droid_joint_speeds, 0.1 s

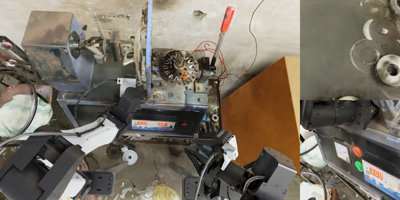R joints -19 23 34 -69 -60 -29, 135 -122 187, 53 73 -43, 62 -68 -39, 40. L joints -31 99 33 21 -23 -22, 357 90 13, 76 0 -65, 0 -100 0, 19. Camera 117 -1 710, 28 1 -96, 5 -100 0

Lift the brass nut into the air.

[0.00, 0.00, 0.00, 0.00, 0.00, 0.00, 0.60, -0.02, -0.34, 0.10, -0.49, 0.01, -0.05, 0.85]
